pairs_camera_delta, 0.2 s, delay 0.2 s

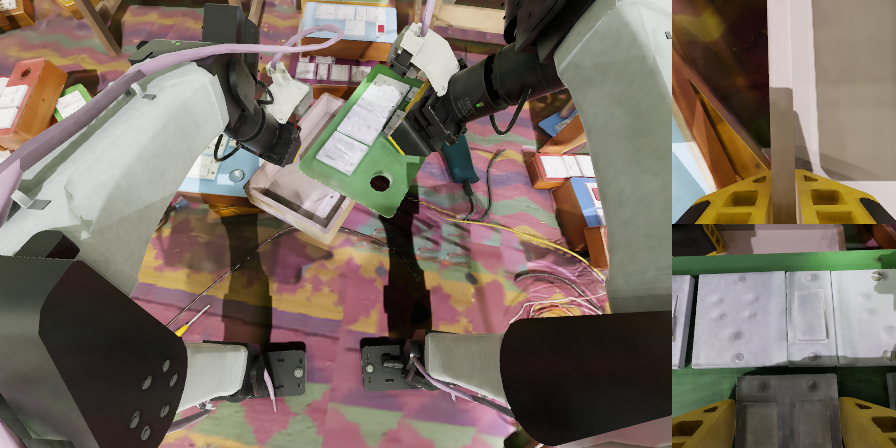R 101 -147 399, -53 1 85, 51 -80 33, 53. L -89 -134 491, 23 2 97, 86 46 -21, 8. Camera 564, 2 -41 -91

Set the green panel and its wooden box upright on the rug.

R: position x=+38 y=+36 z=-4 rotation rx=-1.7 ry=-4.1 rz=-2.6 grip=-41 | L: position x=+44 y=+14 z=-8 rotation rx=+3.2 ry=-0.9 rz=-2.8 grip=-8
